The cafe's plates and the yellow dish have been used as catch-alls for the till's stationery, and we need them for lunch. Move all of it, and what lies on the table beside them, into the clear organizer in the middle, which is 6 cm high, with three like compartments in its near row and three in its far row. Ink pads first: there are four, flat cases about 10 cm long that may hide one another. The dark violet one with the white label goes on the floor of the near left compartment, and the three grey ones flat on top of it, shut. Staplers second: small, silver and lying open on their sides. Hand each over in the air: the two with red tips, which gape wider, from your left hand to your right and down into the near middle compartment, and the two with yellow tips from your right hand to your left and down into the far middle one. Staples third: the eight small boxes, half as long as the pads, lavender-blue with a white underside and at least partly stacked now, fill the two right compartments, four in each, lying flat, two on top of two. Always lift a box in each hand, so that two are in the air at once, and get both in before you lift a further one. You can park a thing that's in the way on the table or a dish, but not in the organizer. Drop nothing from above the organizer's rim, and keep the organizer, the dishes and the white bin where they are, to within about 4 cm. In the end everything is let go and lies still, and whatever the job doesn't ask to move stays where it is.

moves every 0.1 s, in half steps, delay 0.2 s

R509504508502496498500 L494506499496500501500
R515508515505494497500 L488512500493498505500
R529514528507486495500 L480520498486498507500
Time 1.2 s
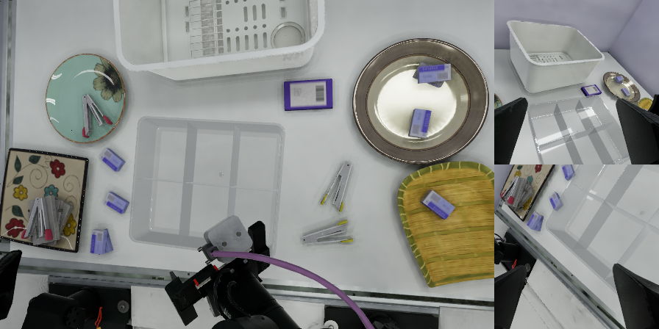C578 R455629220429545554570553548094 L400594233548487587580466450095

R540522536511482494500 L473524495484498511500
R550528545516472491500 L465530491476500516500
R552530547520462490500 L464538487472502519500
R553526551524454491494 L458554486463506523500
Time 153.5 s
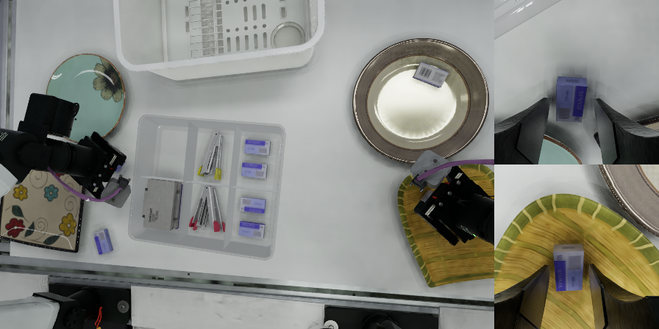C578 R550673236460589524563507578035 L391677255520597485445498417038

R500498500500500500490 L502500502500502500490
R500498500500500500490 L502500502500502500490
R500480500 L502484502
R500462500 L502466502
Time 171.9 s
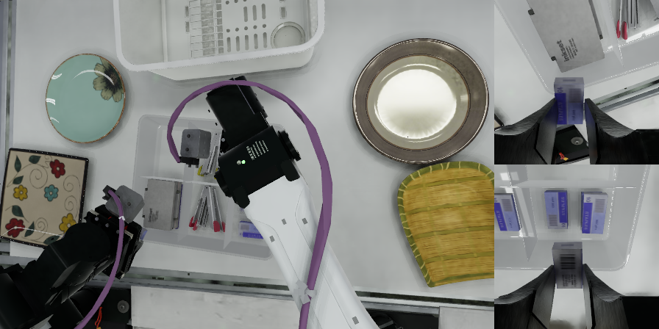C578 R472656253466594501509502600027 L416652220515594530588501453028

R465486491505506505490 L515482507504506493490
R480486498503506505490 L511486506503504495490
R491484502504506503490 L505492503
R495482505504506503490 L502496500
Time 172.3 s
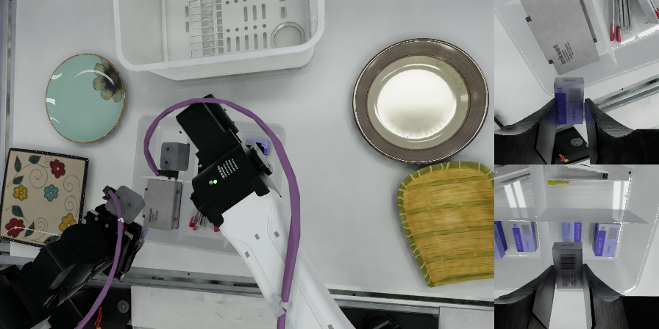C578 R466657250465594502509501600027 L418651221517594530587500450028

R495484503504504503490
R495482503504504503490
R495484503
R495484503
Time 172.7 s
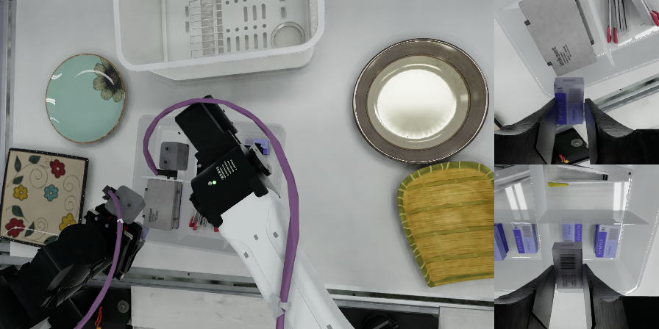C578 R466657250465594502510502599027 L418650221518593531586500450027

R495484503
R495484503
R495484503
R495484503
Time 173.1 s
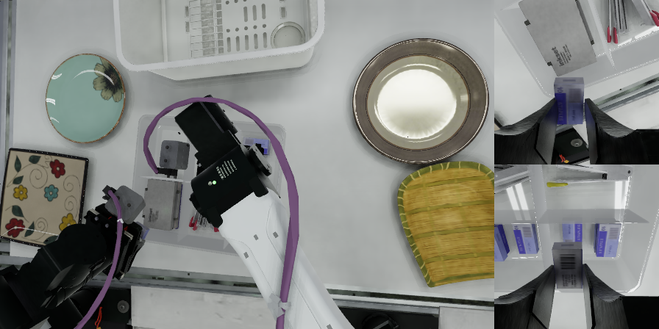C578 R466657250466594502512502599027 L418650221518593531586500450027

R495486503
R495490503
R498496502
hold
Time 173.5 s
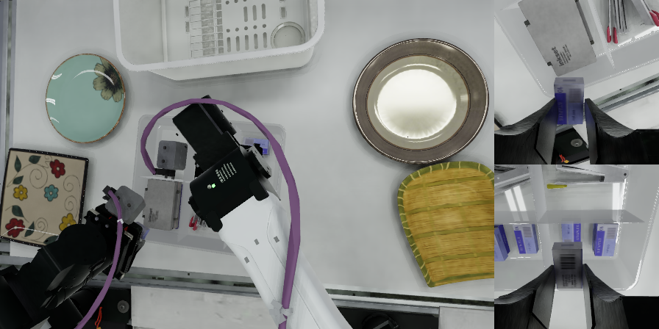C578 R466655251464593504511500599027 L419650221518593531586500450027

hold
R502504500
R502504500
R500504500
R500504500
R502504500
R502504498
R502504498
R502518498
R502530498
R502554498498502498490
R505578497
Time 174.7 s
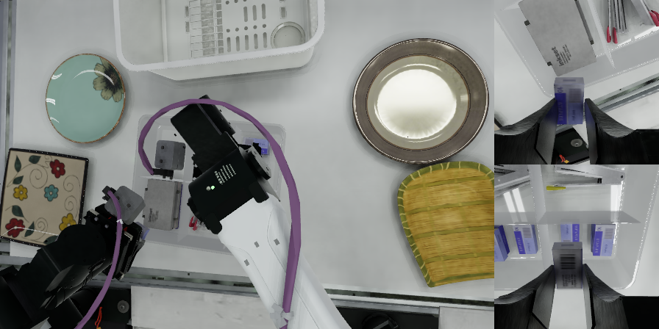C578 R465654251464593505511499599027 L419650221519593531586499450027

R505588497495502497490
R502590498495502497490
R500578502
R502566500
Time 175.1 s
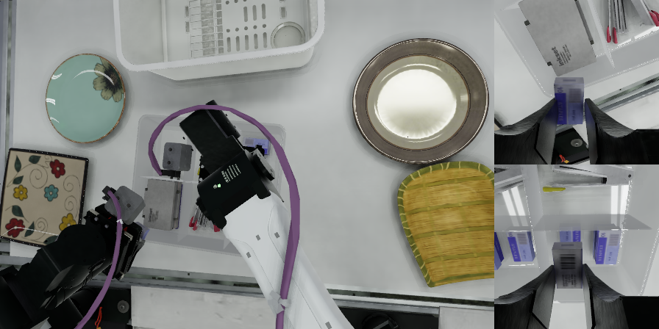C578 R466663251464593504511500599027 L419650221519593531586499450027

R502546500
R504534499
R505528497
R507528493495502497490
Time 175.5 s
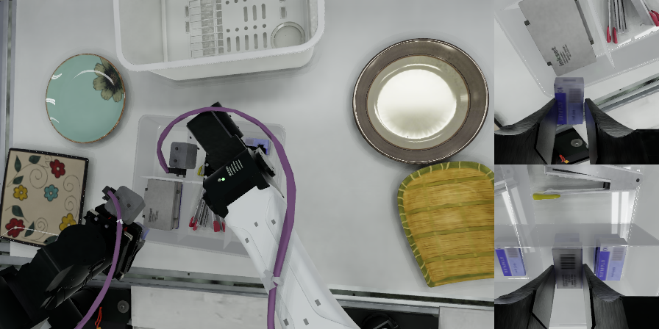C578 R465668252464593505511499599027 L419650221519593531586499450027

R510528490495502497490
R510528490495502495490
R508526489495502495514
R505516495496502497511
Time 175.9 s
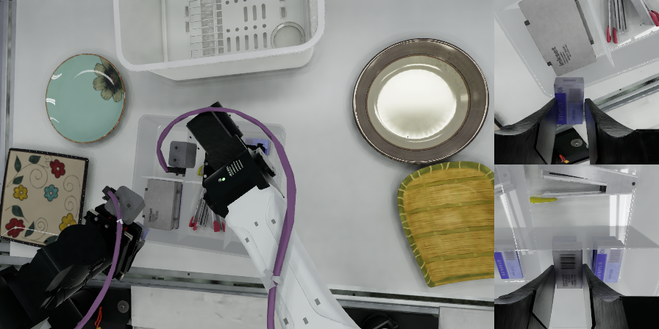C578 R465669251464593505511499599027 L419650221519593531586499450027

R502508498498502500509
hold
hold
hold
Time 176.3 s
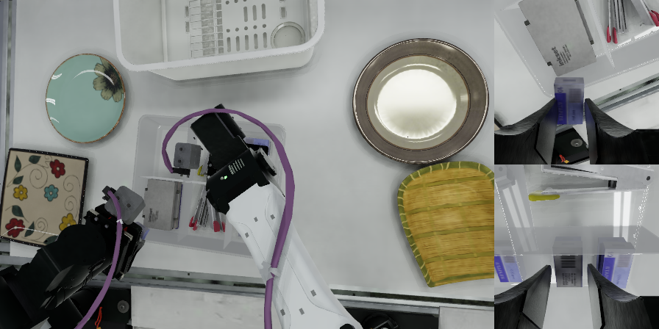C578 R466672251465594504512501599038 L419650221519593531586499450027

R502482498
R502466498
R500430498
R498394502
R531368500505508507508 L516500503500510500490
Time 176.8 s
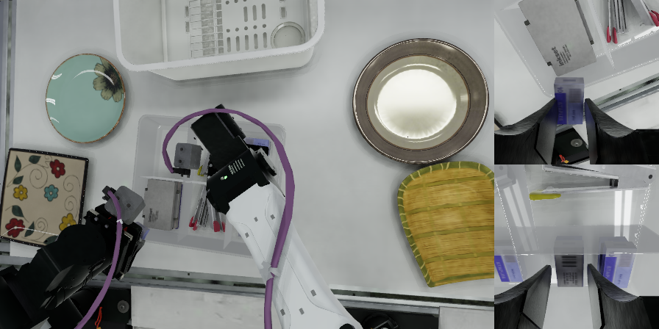C578 R466671250466594502512502599038 L419650221519593531586499450027

R571362492505516513508 L533500507500522500490
R623382476507524518517 L573500514500546500490
R651406471506530524512 L604506521498568502490
R652436463503528525519 L639514528498590502490
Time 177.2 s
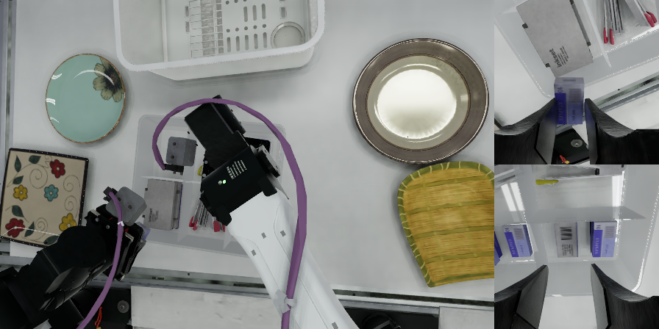C578 R470657252464593507517499599047 L421649222520593531584500446027

R638450462503522527511 L659518532498604500490
R610456469505516525515 L663520532499612496490
R591460471505510525508 L661524530499614494490
R564464474506504522510 L638526522497604495490
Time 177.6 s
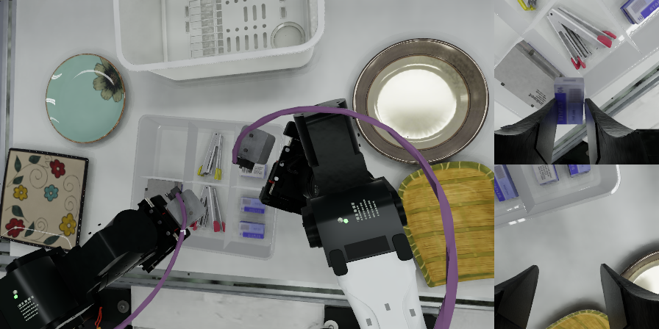C578 R500646250457588521541499591068 L443650227528594519553501415027

R548468475504500519505 L619526516497594495490
R527474477503496517505 L589526503496578499490
R516478479503494515500 L562526496494564501490
R502480482504492513500 L539526489493548503490
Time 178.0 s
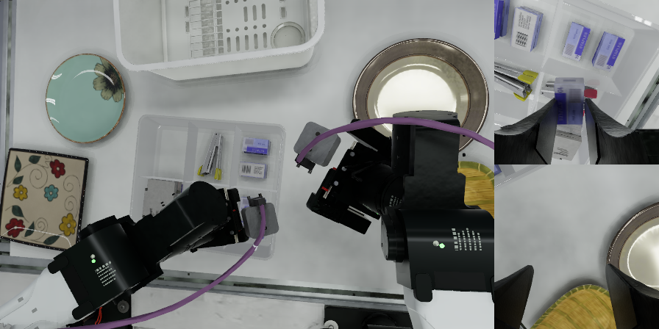C578 R511643249454585526549500587078 L462652232535593508517502401027

R493482484504492509500 L527526487491538504490
R487482485504492509500 L513524486491528504490
R486484487503492507500 L505522485491520504490
R488484487503492507500 L499520484489514504490
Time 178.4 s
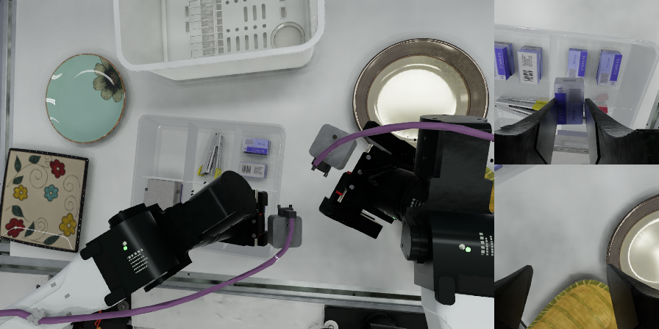C578 R514642248452584526549501587079 L469653234536593501496503400027

R488486487503492507500 L499520484489510502490
R490486490503494507500 L501518484489508502490
R491488494503496505500 L501520486491508502490
R496494497 L500518488491506502490
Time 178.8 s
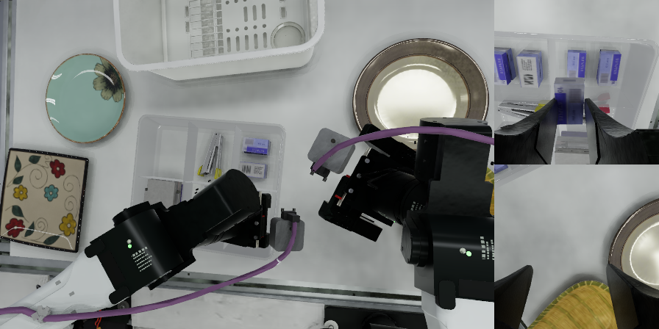C578 R513641246449582526546501589079 L470653233536593499492502400027

L498516491493504503490
L499508494
hold
R502500502
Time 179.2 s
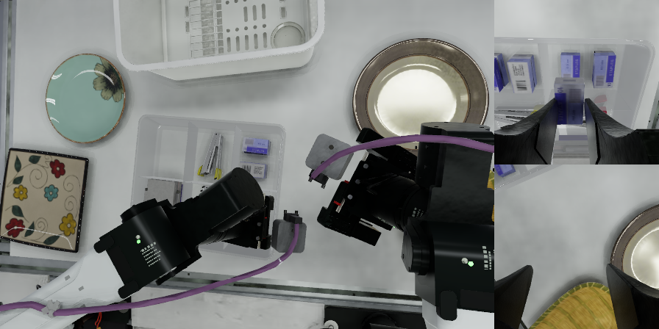C578 R512640246448581525545501589079 L470656232535594494489498401027

R502502502
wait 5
L500512502
L499524504
L499548504
L501572504
L501582506
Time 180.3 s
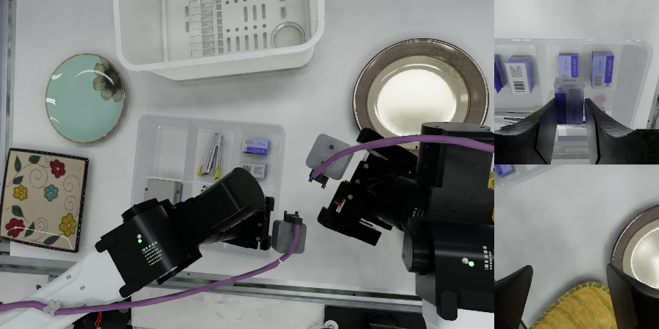C578 R512640246448581526545501589079 L470657231535594494489498401027

L506582509
L510564512
L512550511503498495490
L512530511505498495490
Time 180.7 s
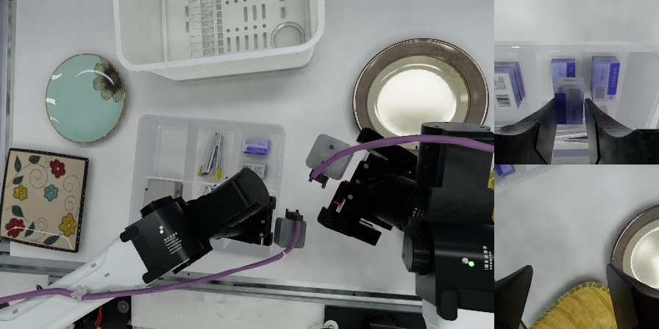C578 R512640246448581526545501589079 L469668231532594492489496401027

L509520508503498495490
L505514505
L501514504
L500514502
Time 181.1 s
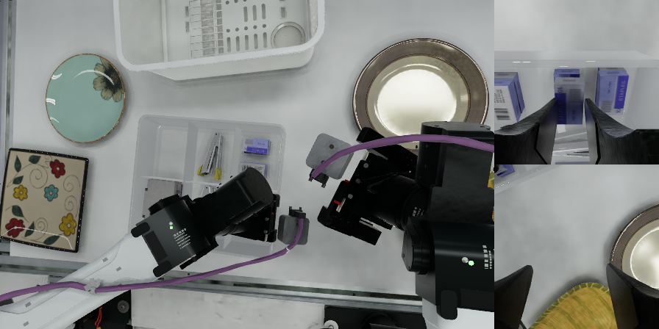C578 R512640246448581526545501589079 L470670232534594494488498401027

L498514502
L498512502500500500514
L498508502500500500511
L502504502500500500509
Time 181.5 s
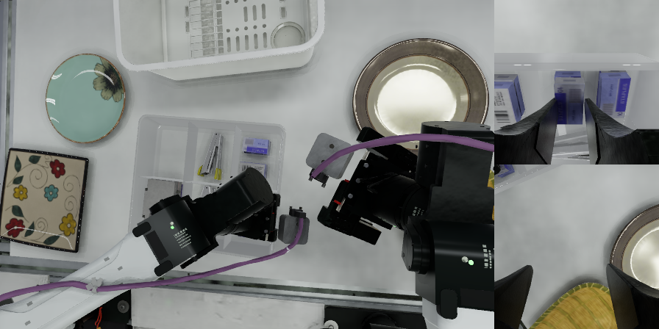C578 R512640246448581526545501589079 L470671231535594494488498401028

hold
hold
hold
L498482500
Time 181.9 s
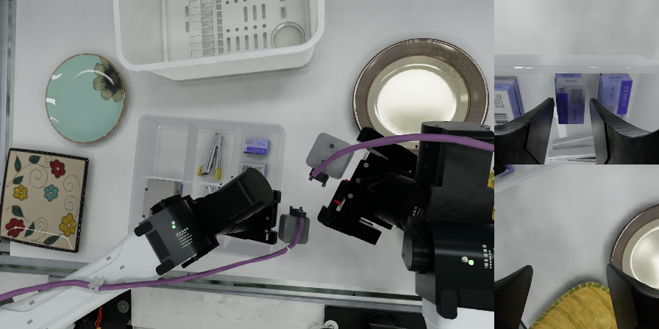C578 R512640246448581526546501589079 L471672232535593494488498401038

L498462500
L496420501
L498380502500498498500
L475360503503484486515
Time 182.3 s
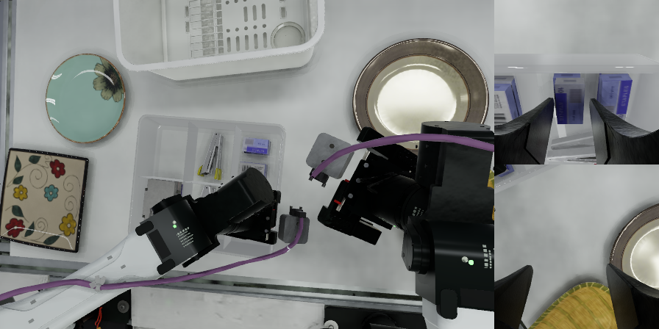C578 R512640246448581526546501589079 L470671231534594493488497401038

L445358499502470478515
L416376493501460474525
L414386499502454468515
L434410503503456466520
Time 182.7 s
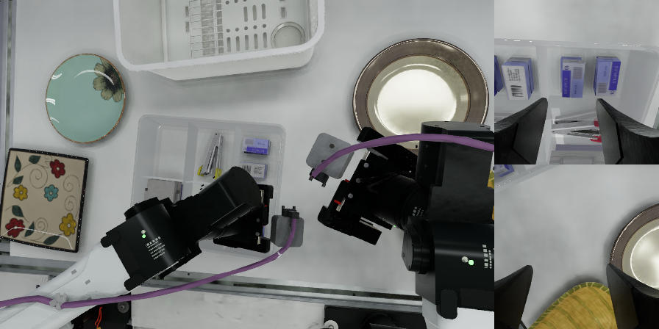C578 R512640246448581526546501589079 L465655232540592498497499400056

L454430505502460468511
L472446507504470472511
L484454507503476476505
L495460507504486480500
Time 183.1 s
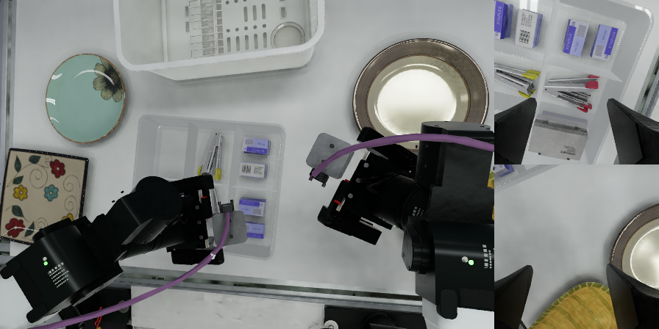C578 R512640246448581526546501589079 L454646232549587507517498401077

L501464506505490485500
L505468505504494489500
L504472503504496491500
L504472503504498491500
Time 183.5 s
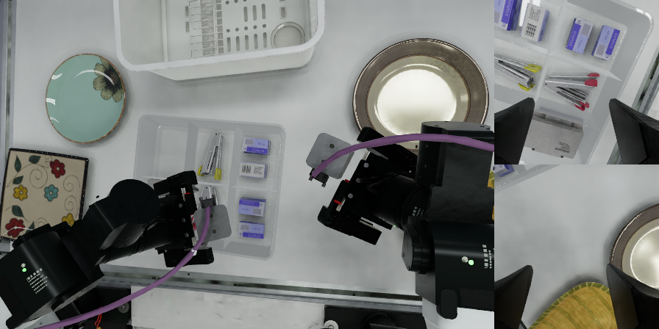C578 R512640246448581526546501589079 L453645232552585509522497402080

L504472503506498491500
L504474503506498491500
L501478504504498493500
L500490502
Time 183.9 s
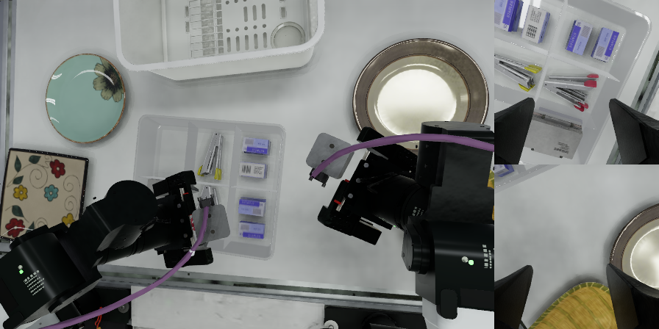C578 R512640246448581526546501589079 L453643232555583511523498403080

hold
L500508500
L500508500
L500506500
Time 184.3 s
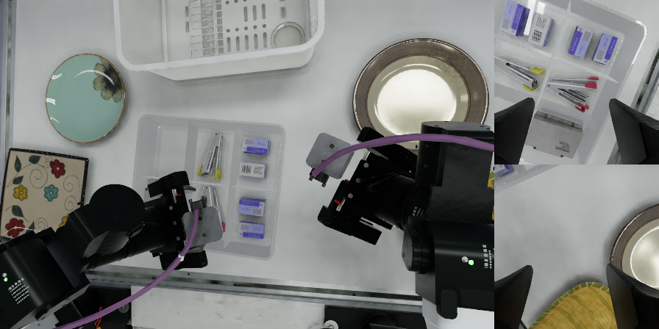C578 R512640246448581526546501589079 L454641233557582512523498403080

L500506500
L500506500
L500506500
L500506500
L500506500
L500506500
L500506500
L500506500
L500504500
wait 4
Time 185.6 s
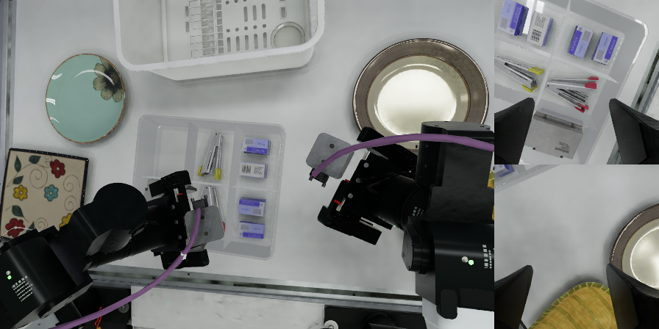C578 R512640246448581526546501589079 L454641233556582512523498403080

hold
hold
hold
hold
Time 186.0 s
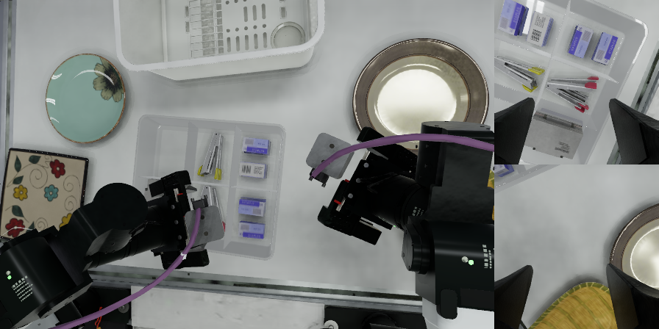C578 R512640246448581526546501589079 L454641233556582512523498403080

done
